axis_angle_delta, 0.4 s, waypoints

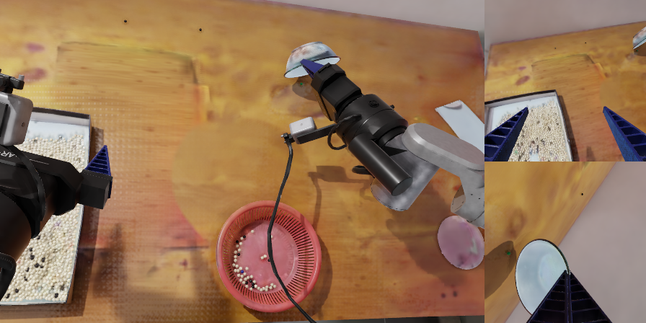R 541 -67 109, 81 36 -47, 21 57 79, 3. L 337 317 225, 77 -22 -59, -27 -96 0, 103. Camera 150 198 699, 31 -21 -93, -6 -98 20

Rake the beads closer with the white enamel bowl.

right position: 0.2 0.1 0.4; rotation: 0.27 -0.87 0.41 0.2; gripper: 0.0
left gripper: 9.9
